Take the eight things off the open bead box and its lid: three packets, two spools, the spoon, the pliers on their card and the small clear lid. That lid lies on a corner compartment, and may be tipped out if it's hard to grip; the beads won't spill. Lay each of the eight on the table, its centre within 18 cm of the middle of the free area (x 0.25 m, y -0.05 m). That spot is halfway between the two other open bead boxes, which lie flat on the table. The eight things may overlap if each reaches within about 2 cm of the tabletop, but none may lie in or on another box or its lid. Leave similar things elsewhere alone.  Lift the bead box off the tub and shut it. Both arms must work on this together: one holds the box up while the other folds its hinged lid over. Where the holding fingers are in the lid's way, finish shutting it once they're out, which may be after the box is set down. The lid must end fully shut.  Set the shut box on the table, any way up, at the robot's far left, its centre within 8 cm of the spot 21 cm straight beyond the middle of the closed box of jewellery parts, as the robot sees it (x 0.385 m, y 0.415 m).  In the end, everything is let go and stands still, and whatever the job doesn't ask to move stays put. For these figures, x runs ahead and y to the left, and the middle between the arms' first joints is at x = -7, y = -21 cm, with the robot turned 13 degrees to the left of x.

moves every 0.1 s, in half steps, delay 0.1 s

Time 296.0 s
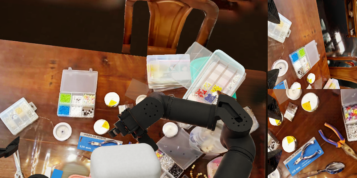C569 R489856348480596519421495438065e576773318 L389838339539559571588499453092e411817227

R562434586498530495500
R561434585496528495500
R539458553498516496500
R513482525502506499500
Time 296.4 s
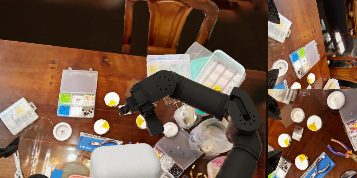C569 R501844363487597518411496455065e578765319 L389838339539559571588499453092e411817227

hold
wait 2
R534500518501504497500e513492494
R619500553500514496500e544478481
R723496579497526493500e578462459
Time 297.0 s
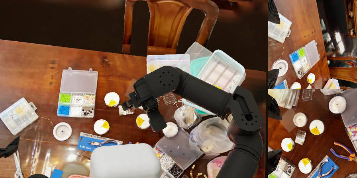C569 R507843366487597518410496457065e581762318 L389838339539559571588499453092e411817227

R782486571493536490500e590456445
R768478538492538492500e580460443
R683482509495526498500e553474457
R579494500497512499500e522488481
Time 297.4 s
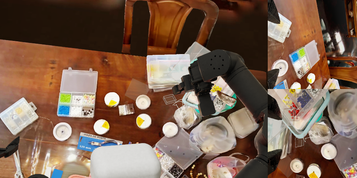C569 R555840377494599516403498477065e596755309 L389838339539559571588499453092e411817227

R516500497
R501504497
R504502498
R504504498
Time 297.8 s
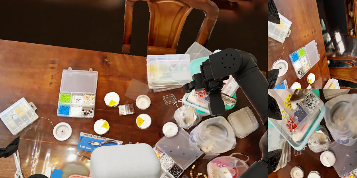C569 R561839377495599515402498481065e598754307 L389838339539559571588499453092e411817227

R504504498
hold
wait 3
R498508501
R499516503
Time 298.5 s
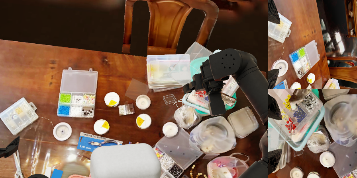C569 R561840377495599515402498481065e598754307 L389838339539559571588499453092e411817227

R497524499
R498524501
R496522502
R497522503
